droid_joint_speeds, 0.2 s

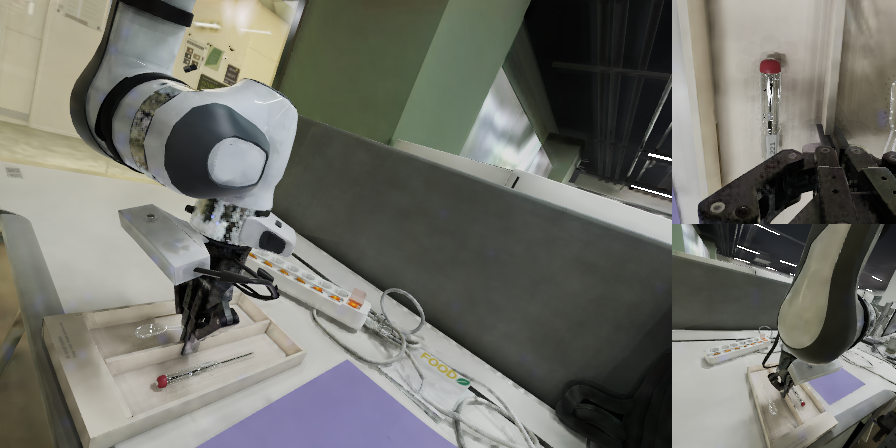R joints 17 22 1 -154 3 177 13, 370 110 19, 0 -1 -100, -1 100 -1, 5. Camera 123 -220 336, 80 57 -21, 60 -71 37

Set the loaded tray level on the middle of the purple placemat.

[0.01, -0.25, -0.01, -0.09, 0.00, -0.17, 0.00, 1.00]
